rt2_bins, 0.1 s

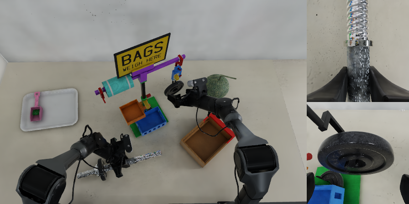R 457 -130 153, 55 62 -57, 45 -79 -42, 103. L 196 101 54, -15 -43 -89, -94 -22 26, 25. Camera -2 -7 1046, 43 -1 -90, -2 -100 0

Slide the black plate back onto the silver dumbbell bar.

0 134 130 128 128 127 128 1 128 128 128 128 128 128 255
